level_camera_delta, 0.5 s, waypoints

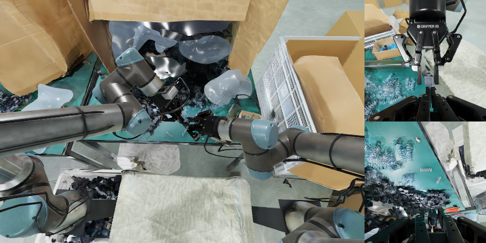R 14 586 286, -66 62 42, -53 0 -85, 30. L -15 593 300, 52 79 -33, -53 0 -85, 5. Camera 745, -2 89 45, 100 2 0

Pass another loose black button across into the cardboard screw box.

R498500502500500500470 L500500500500500500496
